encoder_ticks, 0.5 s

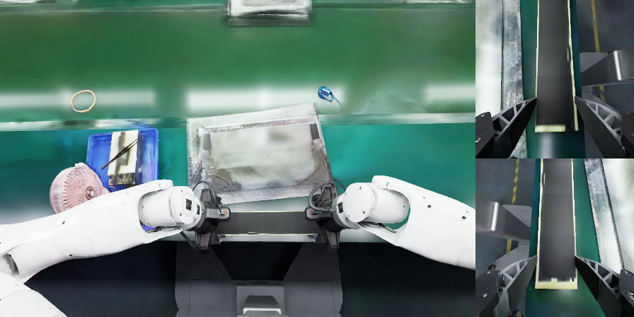R joints -44 -22 7 -121 15 37 39, 249 -139 14, -1 34 -94, 100 2 -1, 62. L joints 29 -27 11 -121 -26 41 -28, 248 109 14, 0 -34 -94, -100 0 0, 62. Camera 125 11 832, 35 6 -93, 1 -100 -6
1545,1803,2124,666,2223,2474,2494,62,2381,1746,2175,666,1751,2519,1727,62

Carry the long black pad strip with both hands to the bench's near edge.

1542,1802,2122,664,2219,2474,2489,80,2384,1745,2176,663,1753,2521,1732,79
